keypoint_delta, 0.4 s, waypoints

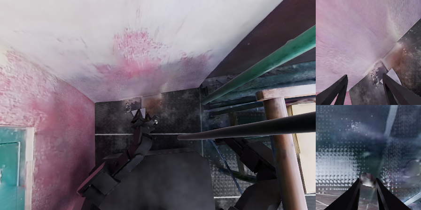R 441 1087 -28, 34 94 -5, -6 7 100, 25. L -37 869 95, -4 54 84, 74 58 -34, 55. Camera 1138, 4 99 16, 100 -4 0

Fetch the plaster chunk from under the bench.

R473478550423506474445512441 L523504500521493502519486511
